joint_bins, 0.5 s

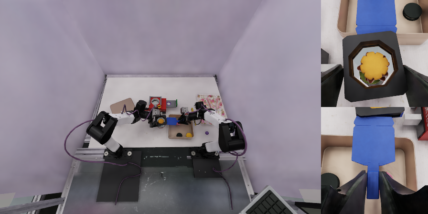R joints 9 82 38 -27 -62 -68, 223 -134 88, 2 90 -44, 100 -3 0, 16. L joints -33 92 38 15 52 32, 232 13 83, -2 -93 -38, -100 2 0, 86. Camera -164 14 945, 51 -1 -86, 0 -100 1

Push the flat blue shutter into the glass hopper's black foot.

128 128 128 128 128 128 0 128 128 128 127 129 129 233
